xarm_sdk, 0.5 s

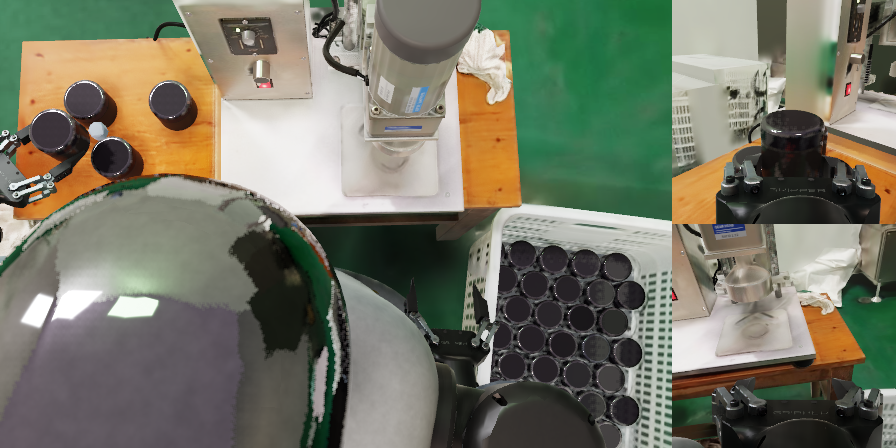R 149 -187 574, 83 17 -53, 14 -98 -10, 84. L 246 381 560, 78 -55 -28, -58 -82 0, 63. Camera 63 -55 1461, 15 3 -99, 20 -98 0
right.set_servo_cartesian([149.3, -187.4, 574.1, -168.8, -57.4, -1.5])
right.set_gripper_position(694)
left.set_servo_cartesian([246.3, 381.2, 559.9, -179.3, -73.9, -36.0])
left.set_gripper_position(517)

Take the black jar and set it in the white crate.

right.set_servo_cartesian([149.2, -187.4, 574.3, -168.7, -57.4, -1.5])
right.set_gripper_position(693)
left.set_servo_cartesian([249.5, 304.4, 559.3, -180.6, -73.7, -39.6])
left.set_gripper_position(371)
